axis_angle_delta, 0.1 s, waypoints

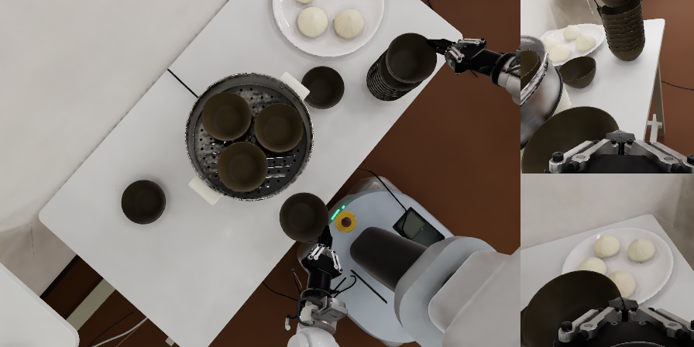R 439 -381 230, 80 1 -60, -14 -97 -19, 4. L 316 98 181, 37 -72 -59, -93 -30 -22, 3. Camera 482 159 1201, 4 -5 -100, -73 -68 0

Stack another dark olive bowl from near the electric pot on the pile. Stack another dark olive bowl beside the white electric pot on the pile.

right position: -0.2 0.0 -3.5; rotation: 0.61 0.68 -0.40 0.7; gripper: 0.0
left position: -0.6 -6.2 1.9; rotation: -0.53 -0.37 -0.77 1.4; gripper: 0.0
